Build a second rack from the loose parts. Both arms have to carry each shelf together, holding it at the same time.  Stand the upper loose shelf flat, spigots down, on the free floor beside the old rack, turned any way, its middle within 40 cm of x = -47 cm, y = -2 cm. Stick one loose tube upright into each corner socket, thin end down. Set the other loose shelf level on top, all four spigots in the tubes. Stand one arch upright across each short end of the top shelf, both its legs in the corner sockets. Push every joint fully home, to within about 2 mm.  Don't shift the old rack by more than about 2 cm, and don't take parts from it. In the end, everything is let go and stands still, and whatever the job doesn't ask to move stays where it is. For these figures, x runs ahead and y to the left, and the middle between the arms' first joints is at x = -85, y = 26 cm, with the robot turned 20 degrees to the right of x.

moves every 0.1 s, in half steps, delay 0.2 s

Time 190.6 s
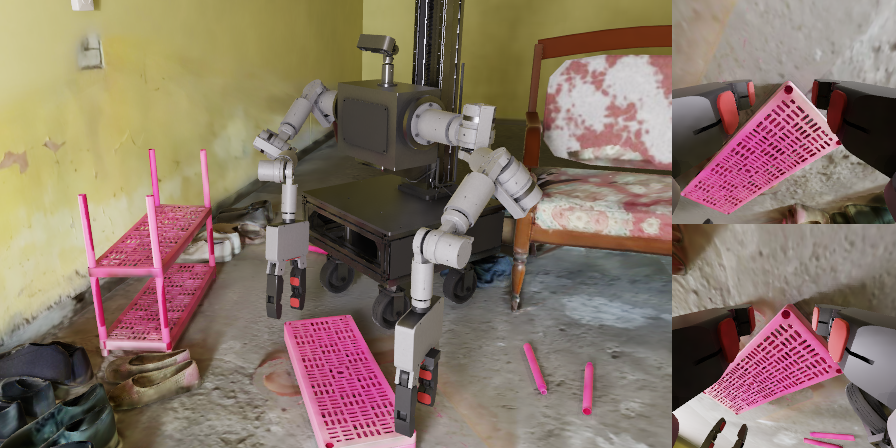C520 R462731677496598480551519584106e458623768 L552731546501600500445501416106e598587584

R502516494 L501516496
R501514498 L500512500
R501514498 L500512500
R500516500 L500514500
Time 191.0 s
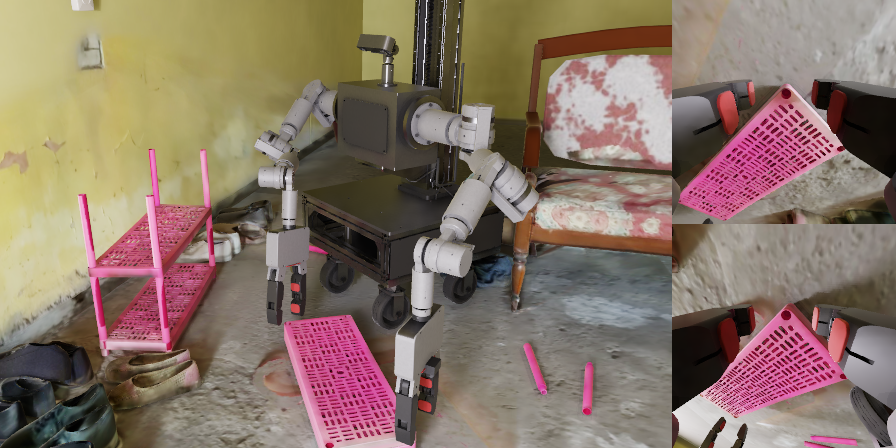C520 R462735676496598479551520584106e459624768 L552735545501600500445501416106e595590585

R500516500 L500516500
R500514500 L499514502
R501512498 L501514503
R501510498 L500512500
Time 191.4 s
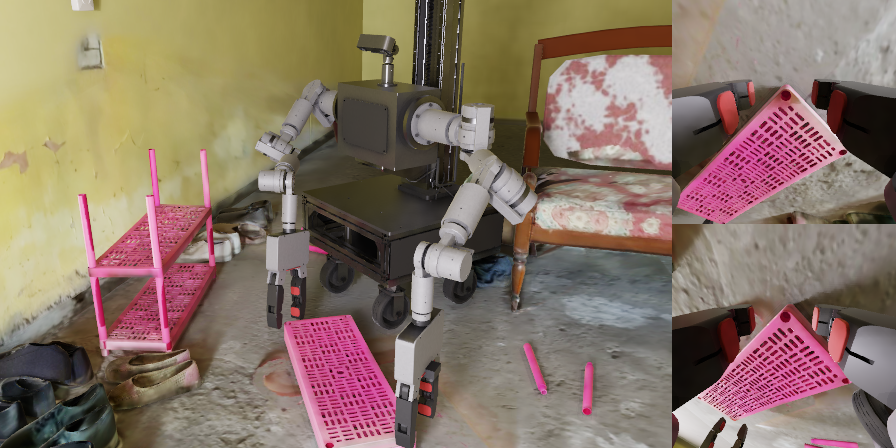C520 R462738676496598479551519584106e460624767 L552738545501600500445501416106e594592585

R500506500e494504504 L500508500
R502506501 L500506500
R500508500 L500508500
R500508500 L500508500
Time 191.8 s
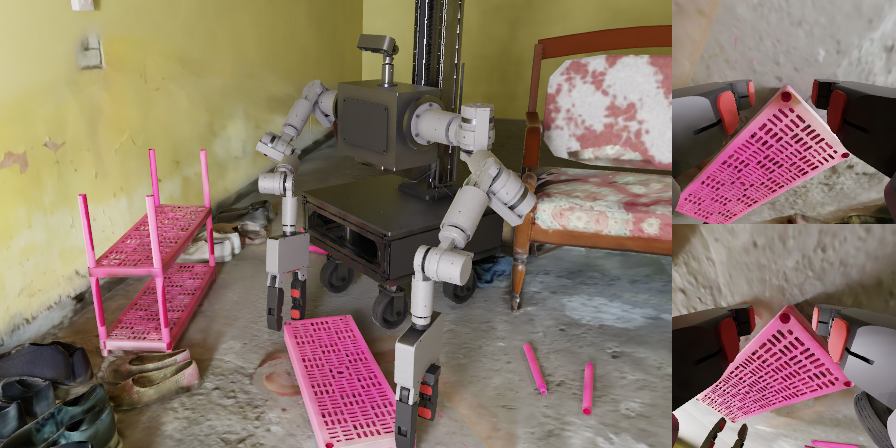C520 R462740676496598479551520584106e461624767 L552740545501600500445501416106e594593585

R501508498 L500508500
R501508498 L501508503
R500506500e496506505 L499506502
R500504500e496506507 L500506500
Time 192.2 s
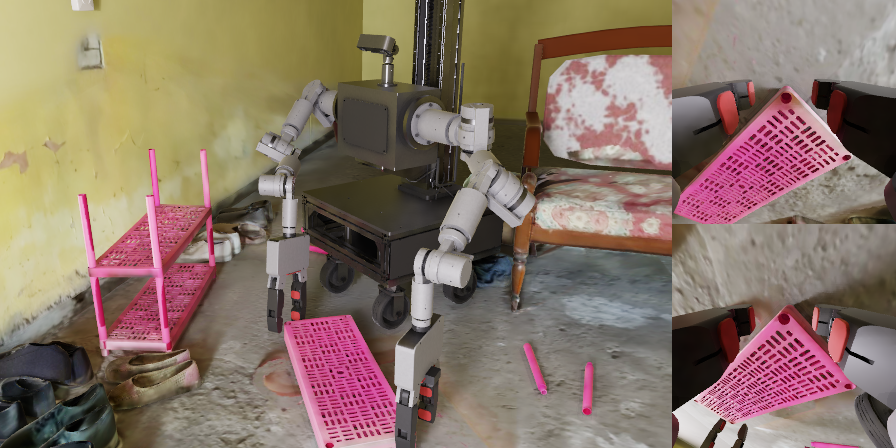C520 R462742676496598479551520584106e461624767 L553741545501600500445501416106e593594585

R500504500 L500506500
R500504500 L500504500
R500504500 L500504500
R500504500 L500506500
